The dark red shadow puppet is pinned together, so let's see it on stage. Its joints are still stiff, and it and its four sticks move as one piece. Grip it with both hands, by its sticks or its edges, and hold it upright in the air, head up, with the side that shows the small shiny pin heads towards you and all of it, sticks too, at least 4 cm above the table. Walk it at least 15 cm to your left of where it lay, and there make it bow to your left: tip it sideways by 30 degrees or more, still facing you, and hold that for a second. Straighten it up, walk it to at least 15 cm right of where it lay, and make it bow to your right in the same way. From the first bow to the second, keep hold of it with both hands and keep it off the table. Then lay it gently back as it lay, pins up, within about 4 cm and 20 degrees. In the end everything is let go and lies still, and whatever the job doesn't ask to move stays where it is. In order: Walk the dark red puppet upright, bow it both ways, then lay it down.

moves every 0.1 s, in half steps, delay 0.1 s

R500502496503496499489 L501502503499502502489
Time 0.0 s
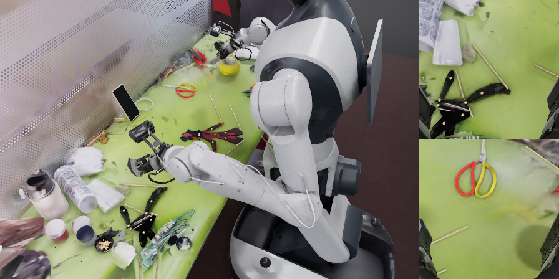C546 R501705585421560513517501599122e607697529 L449695425439555557569501573121e561687377

R501504491504490500489 L503506507498504503489
R503510480510480499483 L508514517496508507483
R505516473515472498488 L512520522494512510489
R509522463521462496483 L515528528493516512483
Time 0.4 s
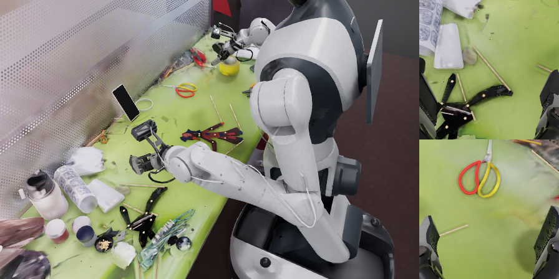C546 R501707581419559506503494600102e610696530 L449696427439553558572508569102e562687377

R509528459524458496488 L516532531490518513488
R510530457525458494483 L519534533487522513483
R511530455524456491488e550464559 L518534535485522512488e501480461
R510528457524456491483e549454573 L519536533484524511483e488476443
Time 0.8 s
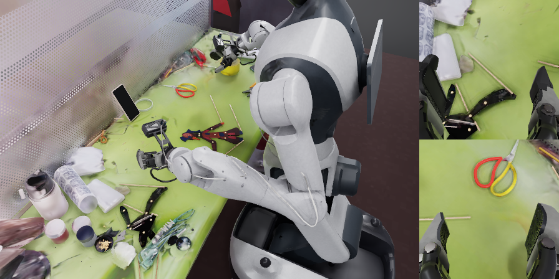C546 R502711572421560492473477593082e617693536 L452702434441552562579521557082e564686375

R514534459526454488488 L521538534482528510488
R513534456525456487483 L519538533482528510483
R507530458526458488489e512458564 L518536535482530510489e461476445
R506526457525458487483e509450574 L518536535480532509484e444470435
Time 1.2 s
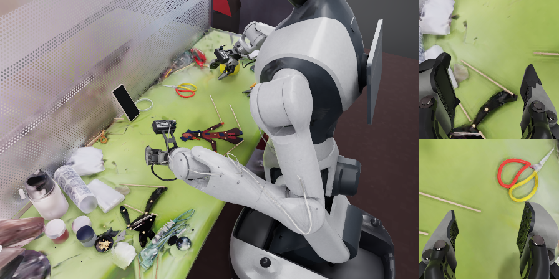C546 R504717562430568480444465575062e621685548 L455709441449555566586534537062e559682367

R512532458527454484488 L521542531476536509488
R509532459524456484483 L518542532477538507483
R508532460522458483489e475432583 L514538534477540507488e412470455
R509532463523458481483e462426585 L514538534477542507483e395460454
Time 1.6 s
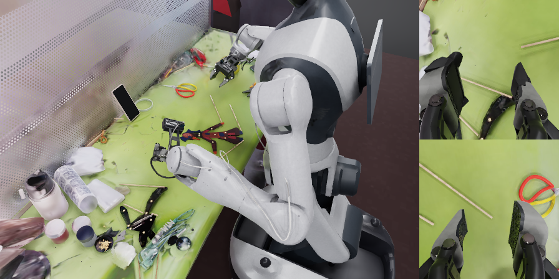C546 R506724552446579472420463548042e618675562 L459717447464564568590543507042e545677358

R510532469523458481488 L516540531474546505488
R509528470519460481493 L514540527475546503493
R506526471516464482500e428434556 L509536527477546502500e395468499
R504524479514468481500 L509536524478546501500e391464506
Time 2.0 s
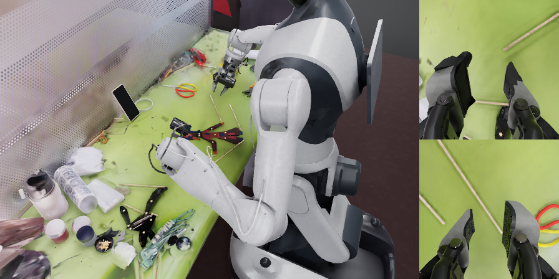C546 R509731543466589469406471518031e607663574 L463726454485575565585543471031e526672355

R502524482512468481500 L507536519477548500500
R497520482509470485500 L505532519479546499500
R497520482508472484500 L501530522482546498500
R495520481503474483500e408442512 L501530514482546498500
